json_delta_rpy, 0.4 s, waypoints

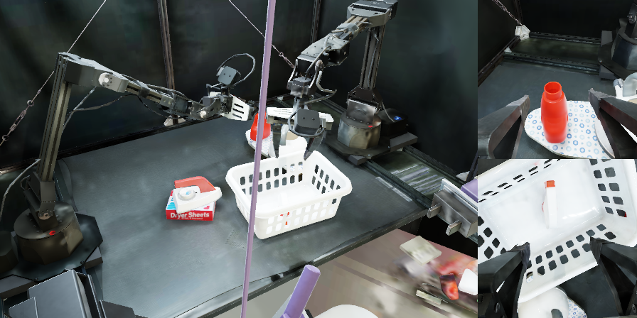R -147 -86 181, -7 18 -98, 49 87 12, 60. L 148 -150 174, 29 -93 -22, -95 -30 1, 60. Camera -778 414 699, 73 -41 -55, -49 -87 0

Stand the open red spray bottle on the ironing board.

{"right": {"position": {"x": 0.2, "y": 2.1, "z": 5.1}, "rotation": {"roll": 0.8, "pitch": 0.4, "yaw": 0.0}, "grip": 1.00}, "left": {"position": {"x": 0.0, "y": 0.1, "z": -0.2}, "rotation": {"roll": 0.0, "pitch": -0.1, "yaw": -0.1}, "grip": 1.00}}
